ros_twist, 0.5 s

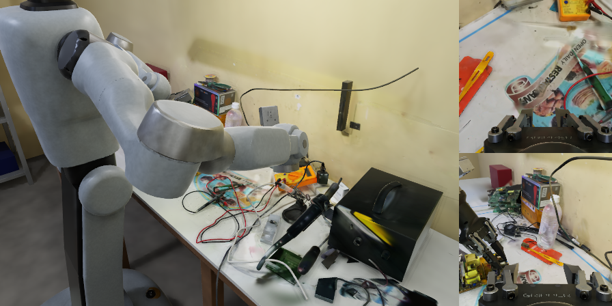R 396 -238 214, 39 83 -41, 91 -42 0, 60. L 382 -51 81, 45 -32 -84, -62 -79 -3, 31. Camera -217 -922 684, 54 68 -49, 78 -62 0

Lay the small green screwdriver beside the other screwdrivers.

right_twist: {linear: {x: 0.000, y: 0.000, z: 0.000}, angular: {x: 0.00, y: 0.00, z: 0.00}}
right_gripper: {position: 0.060}
left_twist: {linear: {x: -0.072, y: -0.099, z: 0.003}, angular: {x: 0.04, y: 0.15, z: 0.34}}
left_gripper: {position: 0.036}
